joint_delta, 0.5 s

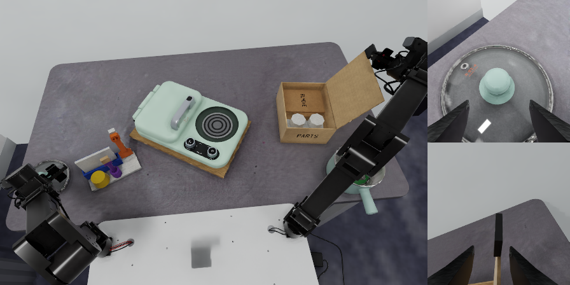R joints -49 110 105 -24 -48 4, 442 -612 298, 94 5 -34, -10 -90 -41, 34. L joints 45 59 21 -2 2 0, 218 508 73, 55 51 -66, 68 -73 -1, 58. Camera -146 -44 865, 50 -3 -87, -9 -100 -1

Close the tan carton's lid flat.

R525546535526522529501 L500500501500500500501
